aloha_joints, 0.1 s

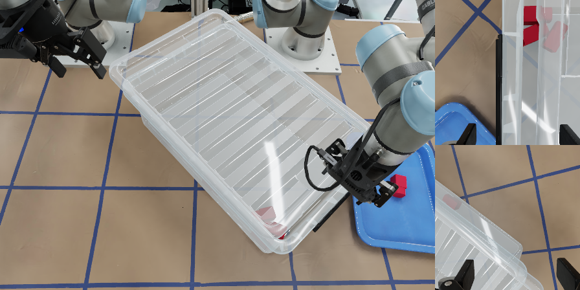R joints 84 -99 100 -91 -76 7, 445 -224 327, 1 25 -97, -23 -94 -24, 87. L joints -83 -108 -91 -71 90 55, 616 314 182, 0 0 -100, -75 -66 0, 88. Camera 873 0 805, -50 6 -87, 2 100 6
[-1.450, -1.886, -1.586, -1.237, 1.568, 0.959, 1.00, 1.464, -1.735, 1.743, -1.582, -1.323, 0.121, 0.99]

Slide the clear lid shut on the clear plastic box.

[-1.437, -1.907, -1.554, -1.246, 1.570, 0.971, 0.99, 1.420, -1.771, 1.806, -1.573, -1.243, 0.090, 0.99]
